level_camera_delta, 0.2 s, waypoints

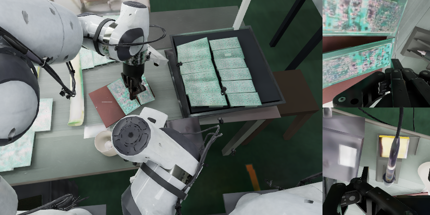R -36 693 197, 4 98 20, -93 11 -36, 88. L -108 749 419, -10 94 -33, 63 -20 -75, 0. Camera 850, 0 90 44, 100 0 0

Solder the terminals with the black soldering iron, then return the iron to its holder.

R500505501500500500460 L500500500500500500499
